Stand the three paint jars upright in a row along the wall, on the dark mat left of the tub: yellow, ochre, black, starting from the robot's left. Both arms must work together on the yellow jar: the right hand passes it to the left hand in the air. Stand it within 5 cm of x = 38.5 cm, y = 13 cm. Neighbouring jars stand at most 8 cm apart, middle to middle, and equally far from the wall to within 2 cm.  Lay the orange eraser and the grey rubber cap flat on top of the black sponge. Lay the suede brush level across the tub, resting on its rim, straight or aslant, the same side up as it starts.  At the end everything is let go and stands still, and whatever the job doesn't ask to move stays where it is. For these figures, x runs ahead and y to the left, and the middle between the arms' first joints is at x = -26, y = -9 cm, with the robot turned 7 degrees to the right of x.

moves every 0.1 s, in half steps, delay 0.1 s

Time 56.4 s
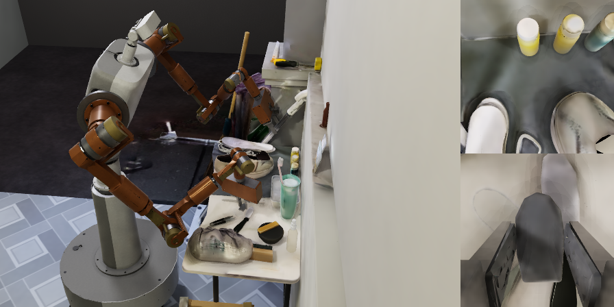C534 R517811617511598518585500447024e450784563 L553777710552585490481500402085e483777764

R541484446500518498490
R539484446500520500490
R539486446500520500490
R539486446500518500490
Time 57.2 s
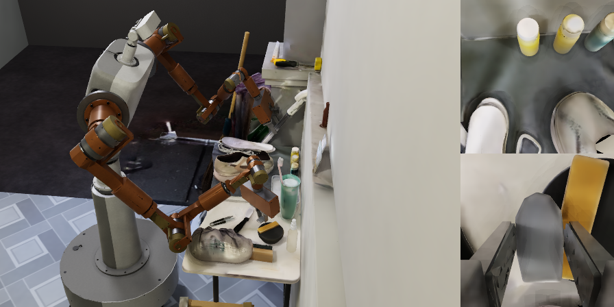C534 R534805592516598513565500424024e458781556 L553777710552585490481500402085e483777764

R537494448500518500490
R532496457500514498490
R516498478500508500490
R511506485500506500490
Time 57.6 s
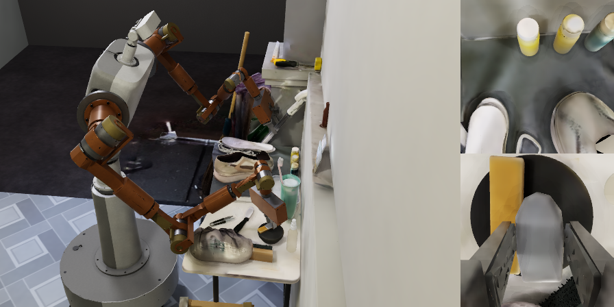C534 R541804583517598512556500417024e461779553 L553777710552585490481500402085e483777764

R514512478500508500490
R509508487
R503512494
R502518498
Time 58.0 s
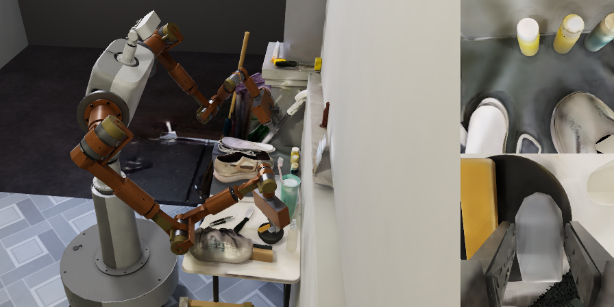C534 R544806580518598511553500415024e461779552 L553777710552585490481500402085e483777764

R502516498
R502514500e491504511
R500512500e491504513
R500510500
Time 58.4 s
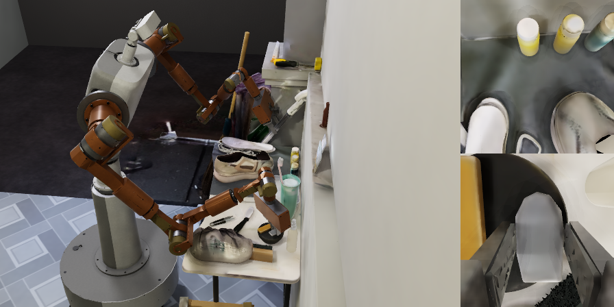C534 R544809579518598510552499415024e460779553 L553777710552585490481500402085e483777764

R500510498
R500510498
R500508500
R500504500
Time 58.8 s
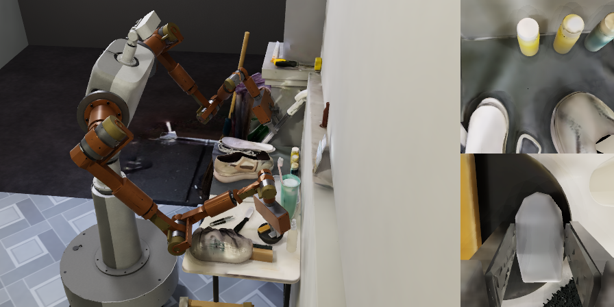C534 R544811579518598511552500415024e459780553 L553777710552585490481500402085e483777764

hold
hold
hold
R500500500500502500514
R500500500500502500511
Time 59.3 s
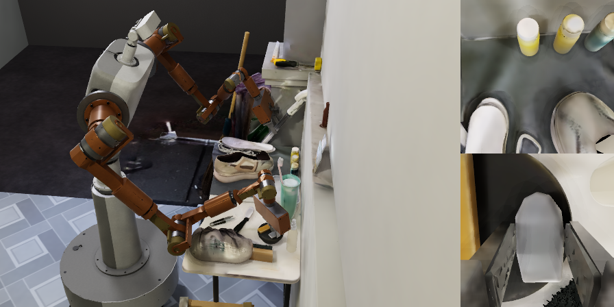C534 R544811579518598511552500415031e459780553 L553777710552585490481500402085e483777764

hold
hold
hold
hold
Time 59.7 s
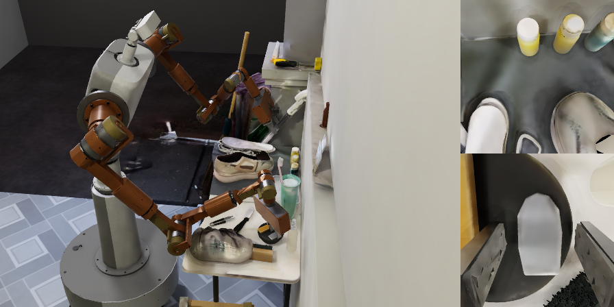C534 R544811579518598511552500415036e459780553 L553777710552585490481500402085e483777764

hold
R496486504502498498500
R493470507
R483474514504492496500
R476480523505486491500
R463488534507480489500
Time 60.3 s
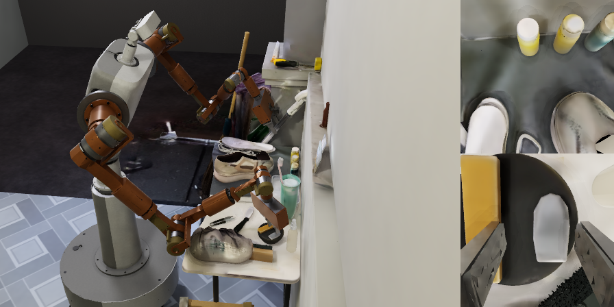C534 R541806582522597514557499418036e456781553 L553777710552585490481500402085e483777764

R452494543511474487500
R469498527507484491500
R467502527507486491500
R454502541511478489500
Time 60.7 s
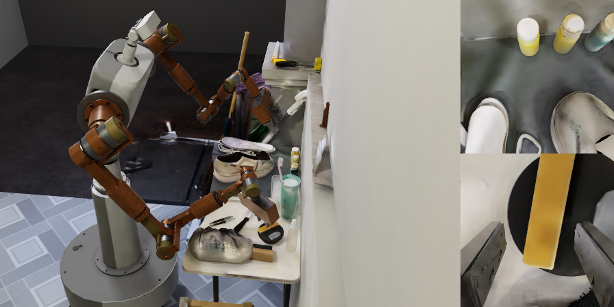C534 R534804589527593524568499427036e447786553 L553777710552585490481500402085e483777764

R467504527507484493500
R469508527509484493500
R456510543513476489500
R469508529507484493500
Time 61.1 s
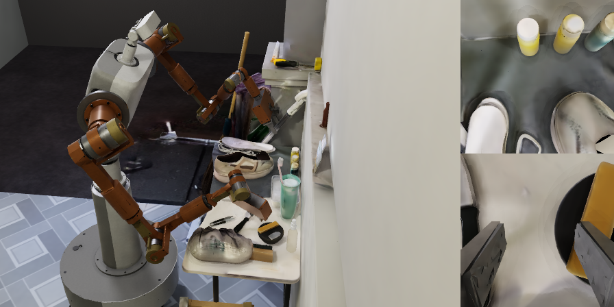C534 R525806597529589536579499439036e438789552 L553777710552585490481500402085e483777764

R471516527508486495500
R464522540511482493500
R474516525508488497500
R488520517504492498500
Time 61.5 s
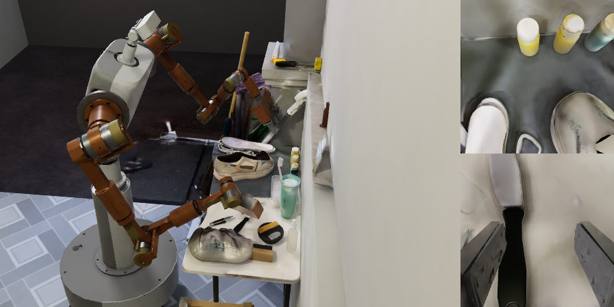C534 R518810603527586544585500447036e430792551 L553777710552585490481500402085e483777764

R490528521504492496500
R491520513
R497520506
R501524508
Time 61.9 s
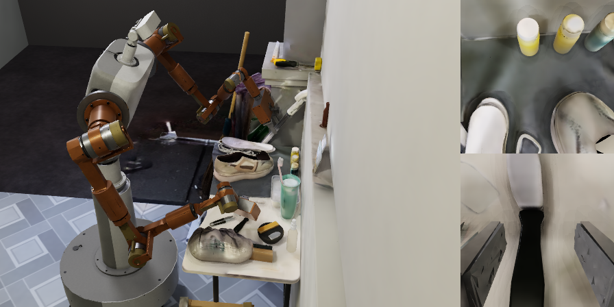C534 R517814606528584546587499450036e426792551 L553777710552585490481500402085e483777764

R501522508502498500500
R501520506
R500516504
R500510504
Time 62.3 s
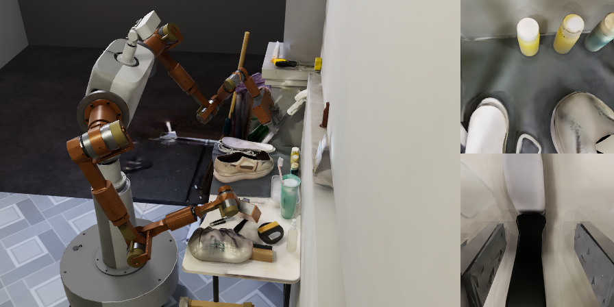C534 R518818607528584547587499451036e425793552 L553777710552585490481500402085e483777764

R500510502
R500510504
R500510504
R500508502
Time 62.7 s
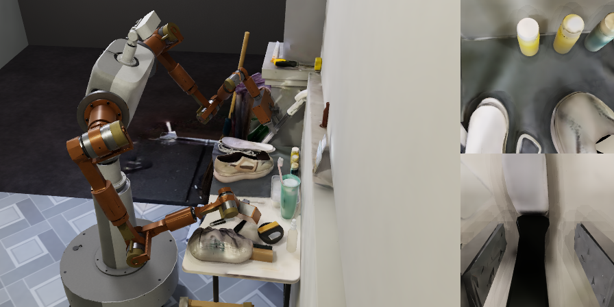C534 R518820608528584548587499451036e424793552 L553777710552585490481500402085e483777764

R500506502
hold
hold
hold
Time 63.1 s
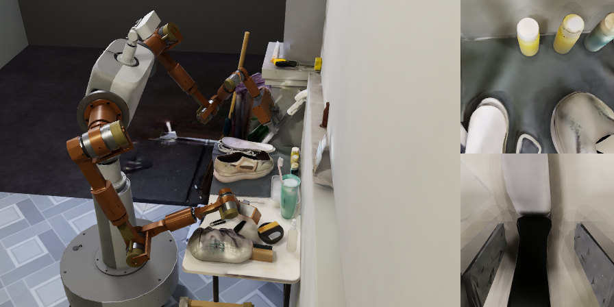C534 R518821608527584548587499451036e423793552 L553777710552585490481500402085e483777764

hold
R500502500
R500504500
R500506500
R500506500
R500504500500500500465
R500502498500500500465
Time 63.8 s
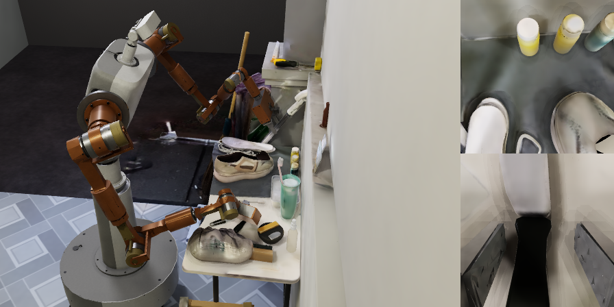C534 R518821609527583548587500451020e423793552 L553777710552585490481500402085e483777764

R494506499498500500481
R498500500500500500481
R500502498500500500481
R502482504500502500490
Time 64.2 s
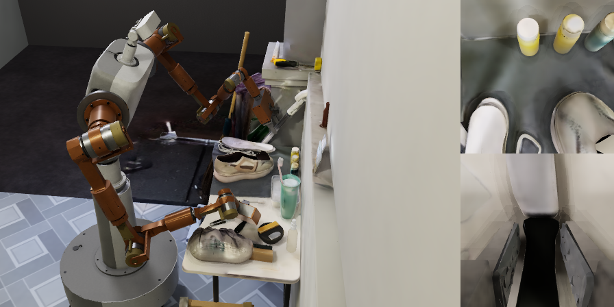C534 R518821609528583548587499451020e423793553 L553777710552585490481500402085e483777764

R507460507500506500490
R516458518500514500490
R525460530500522500490
R532466537500528500490
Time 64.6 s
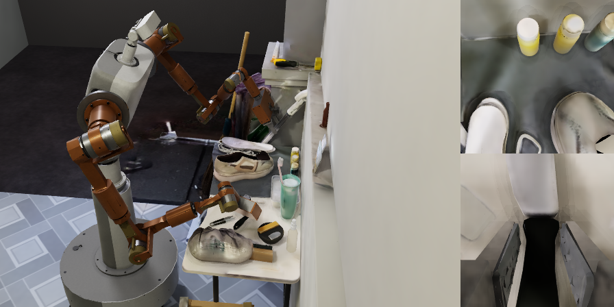C534 R521814612532584544581500442020e426792558 L553777710552585490481500402085e483777764

R538468542502532500490
R538472542502532498490e520490542
R536478543500534498490e523490532
R536482539500534500490
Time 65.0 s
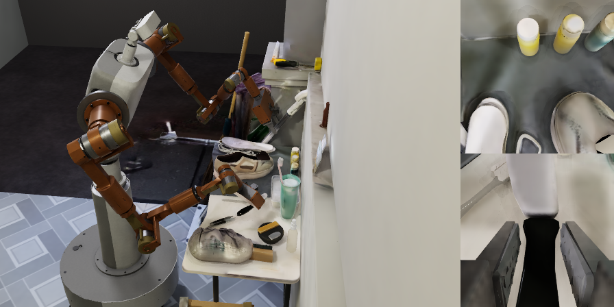C534 R529808620542584535563500423020e430789569 L553777710552585490481500402085e483777764

R538484538500532500490
R536486541500532500490e532484535
R536486541500534500490e539484524
R538488536500532498490
